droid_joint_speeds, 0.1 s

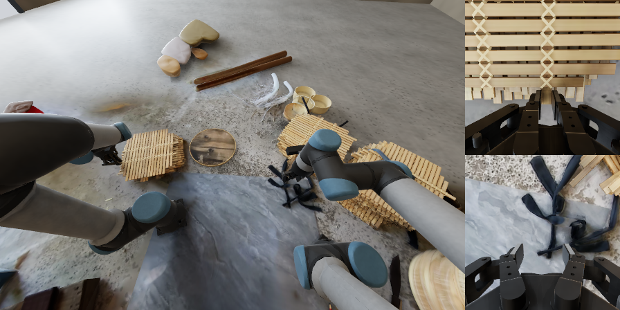R joints -223 -111 133 -112 -90 -4, 257 -157 174, 0 0 -100, 37 -93 0, 51. L joints -75 -86 129 -133 -92 113, 190 768 83, 2 -2 -100, -91 -41 -1, 14. Camera -58 41 792, 52 13 -84, 23 -97 -1

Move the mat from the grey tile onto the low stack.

[0.00, 0.00, 0.00, 0.00, 0.00, 0.00, 0.40, 0.00, 0.05, 0.01, -0.06, 0.00, 0.00, 1.00]
